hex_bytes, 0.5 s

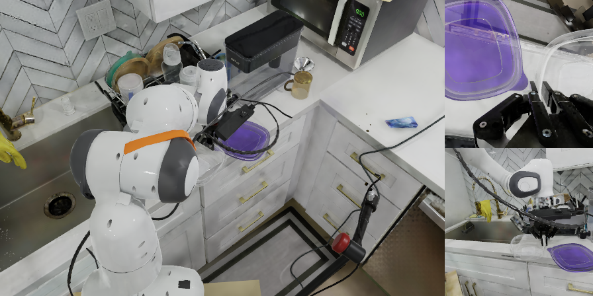R -29 982 788, 0 100 0, -64 0 -77, 16. Camera 1026, 0 78 62, 100 0 0

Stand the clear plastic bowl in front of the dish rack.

7FC9DA5DF7FD7FE8BBFEA
